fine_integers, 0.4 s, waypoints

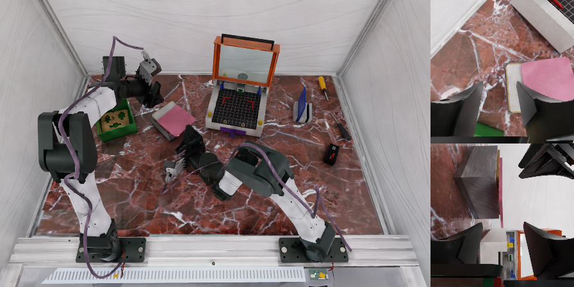R 380 89 72, 79 61 -1, 0 1 100, 69. L 517 205 134, 57 -63 -52, -77 -64 -7, 53. Camera -120 2 857, 51 -1 -86, 0 -100 1
38036,8942,7222,8211,16835,16705,6890,51714,20471,13412,22078,-10940,12900,5280

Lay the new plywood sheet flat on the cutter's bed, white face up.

39386,10040,6868,8225,16820,16706,6498,51730,20474,13431,22076,-10945,12913,5220
